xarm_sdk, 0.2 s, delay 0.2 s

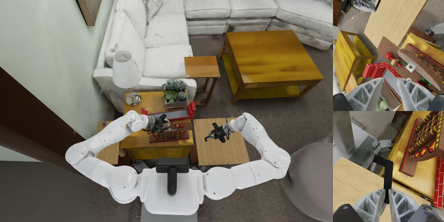R 369 -297 198, 1 54 -84, 86 42 28, 10. L 408 13 324, 27 -63 -73, -51 55 -66, 20. Camera -98 8 1389, 50 1 -87, 0 -100 -1
right.set_servo_cartesian([368.9, -297.2, 197.6, 161.8, -27.5, 124.7])
right.set_gripper_position(82)
left.set_servo_cartesian([407.9, 13.4, 323.8, -137.9, -10.0, -146.2])
left.set_gripper_position(160)

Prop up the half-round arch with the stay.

right.set_servo_cartesian([382.9, -240.6, 227.1, 159.7, -33.5, 120.3])
right.set_gripper_position(0)
left.set_servo_cartesian([406.9, 0.3, 334.7, -136.7, -1.4, -154.5])
left.set_gripper_position(164)
